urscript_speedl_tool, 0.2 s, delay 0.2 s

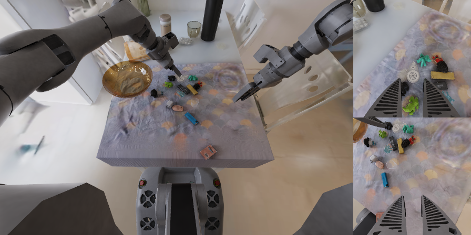R 277 493 386, -35 94 3, 86 31 40, 43. L 0 552 619, 40 87 30, 59 0 -81, 54. Base. Head 0 60. Camera 633, 0 86 51, 100 0 0

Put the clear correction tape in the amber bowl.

speedl(in_tool([0.000, 0.000, 0.000, 0.00, 0.00, 0.00]), a=5) # right
rq_move(161) # right
speedl(in_tool([0.001, -0.003, 0.143, 0.00, 0.00, 0.00]), a=5) # left
rq_move(110) # left
set_base([0.000, 0.000, 0.00])
set_head([0.00, 0.00])
